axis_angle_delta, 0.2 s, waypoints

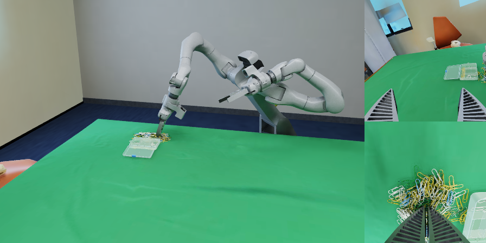R 529 -50 23, 31 -20 -93, 56 83 0, 2. L 289 282 289, 93 -1 -36, -13 -94 -31, 119. Camera 1015 1689 754, -32 -88 -34, -94 34 0

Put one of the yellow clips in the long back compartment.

right position: -0.7 0.3 0.0; rotation: 0.02 0.74 -0.67 0.3; gripper: 0.0
